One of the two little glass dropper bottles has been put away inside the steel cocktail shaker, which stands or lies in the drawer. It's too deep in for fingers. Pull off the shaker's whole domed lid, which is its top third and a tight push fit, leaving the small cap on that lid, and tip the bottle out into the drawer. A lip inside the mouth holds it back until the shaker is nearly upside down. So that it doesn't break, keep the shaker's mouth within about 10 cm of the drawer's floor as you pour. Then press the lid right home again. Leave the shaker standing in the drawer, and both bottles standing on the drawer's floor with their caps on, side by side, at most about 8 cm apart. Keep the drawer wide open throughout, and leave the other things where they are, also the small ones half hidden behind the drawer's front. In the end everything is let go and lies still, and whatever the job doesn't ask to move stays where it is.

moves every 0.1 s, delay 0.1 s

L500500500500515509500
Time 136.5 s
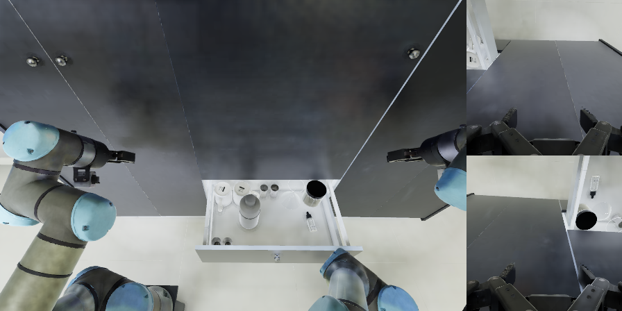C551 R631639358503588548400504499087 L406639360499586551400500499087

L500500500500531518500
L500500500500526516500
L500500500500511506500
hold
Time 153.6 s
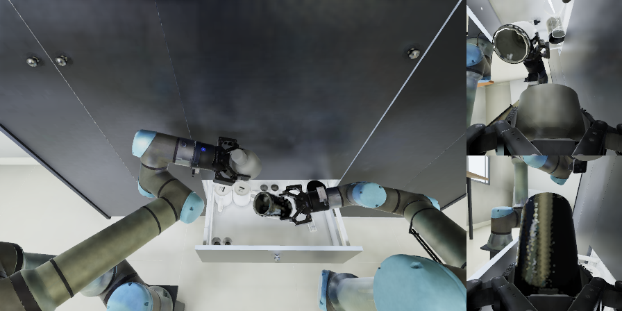C551 R536690340403524492488485598083 L513634350594535502503484599082

R498509501508504480490
R497509501507504480490
R498508501507504480490
R498508501507504480490
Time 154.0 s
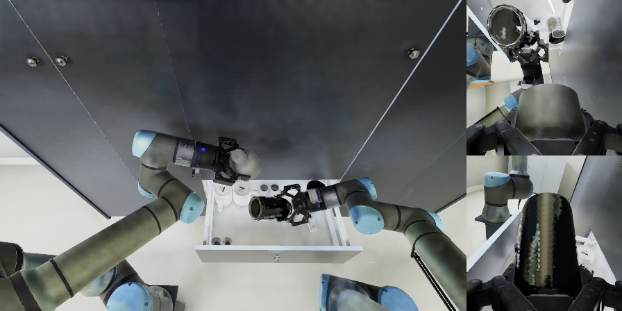C551 R535693341413549501488477597083 L513634350594535502503484599082

R498508502508503480490
R498508501508503479490
R499508501508502479490
R499508501507502479490
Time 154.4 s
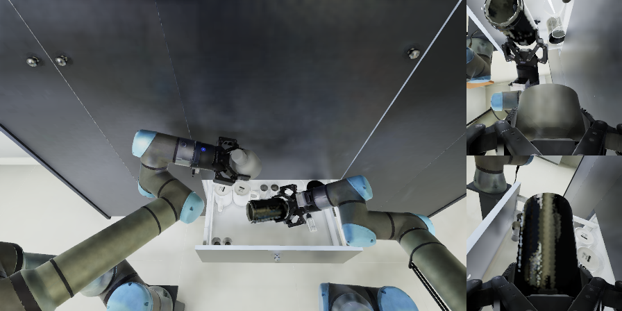C551 R535696341429569511485470594083 L513634350594535502503484599082

R499507502507502480490
R499506502507502480490
R499506502507501479490
R499506502507501479490
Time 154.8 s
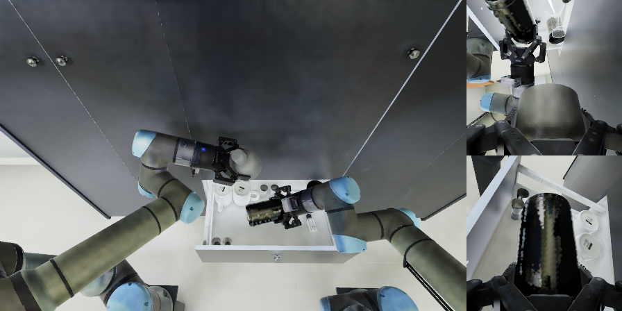C551 R535698342449584520479465591083 L513634350594535502503484599082

R499506502507500479490
R500505502507500479490
R499505502506500479490
R500505502506500479490
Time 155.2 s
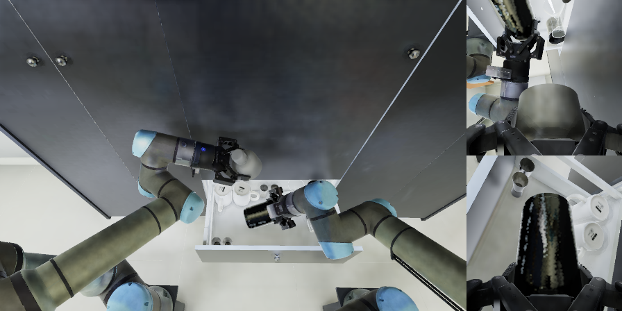C551 R534700342473592529469464588083 L513634350594535502503484599082

R500504502506500479490
R500504501505500478490
R500504501504500478490
R500504501504499478490
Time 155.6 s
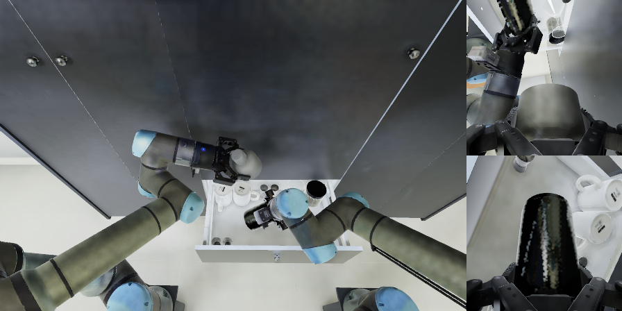C551 R534701343499593536460466585083 L513634350594535502503484599082

R501503501504499478490
R501503501504499478490
R501503501504499478490
R501503501503499478490
